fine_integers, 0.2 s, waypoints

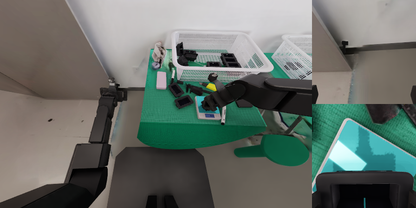R 458 -241 50, 20 10 -97, 45 -89 0, 81. L 607 276 -49, 84 10 -54, 1 -99 -17, 99. Base. Camera 218 27 460, 50 0 -87, 0 -100 0
45802,-24102,5049,-29880,-7176,-3431,8122,60651,27580,-4928,-26281,1052,-14240,9924,0,0,0

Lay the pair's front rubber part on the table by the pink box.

45755,-24145,5863,-29848,-7244,-3383,7812,60650,27581,-4927,-26281,1052,-14240,9906,-1,-4,-8
